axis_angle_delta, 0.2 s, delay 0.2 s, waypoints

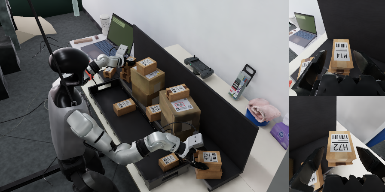R 395 -388 126, 75 -48 -46, -54 -84 0, 81. L 412 349 157, 77 45 -45, 50 -87 0, 67. Camera -117 -874 994, 35 69 -64, 89 -46 -1

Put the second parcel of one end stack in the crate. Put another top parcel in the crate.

right position: 0.0 0.1 -0.8; rotation: 0.15 0.46 0.87 0.8; gripper: 8.1
left position: 0.1 0.0 -0.7; rotation: 0.08 1.00 -0.01 0.4; gripper: 6.9
